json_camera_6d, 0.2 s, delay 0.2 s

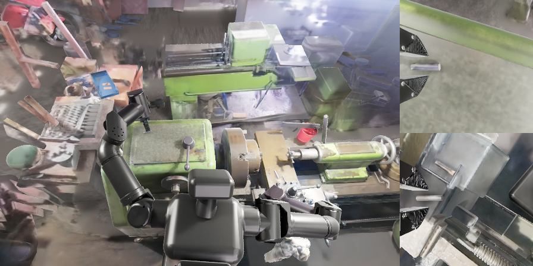R 408 464 1429, 12 47 88, -60 -67 44, 26. L -322 -29 1350, -3 56 83, 39 77 -51, 29. Camera 1154, 2 -56 -83
{"right": {"position": [0.408, 0.464, 1.429], "rotation": [-0.794, 0.575, -0.200, -0.597, -0.672, 0.438], "gripper": 0.026}, "left": {"position": [-0.322, -0.029, 1.350], "rotation": [0.921, -0.307, 0.241, 0.389, 0.770, -0.506], "gripper": 0.029}}

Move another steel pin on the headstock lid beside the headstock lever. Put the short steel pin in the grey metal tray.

{"right": {"position": [0.410, 0.475, 1.442], "rotation": [-0.788, 0.581, -0.204, -0.604, -0.667, 0.436], "gripper": 0.018}, "left": {"position": [-0.325, -0.018, 1.363], "rotation": [0.926, -0.294, 0.236, 0.376, 0.768, -0.519], "gripper": 0.022}}
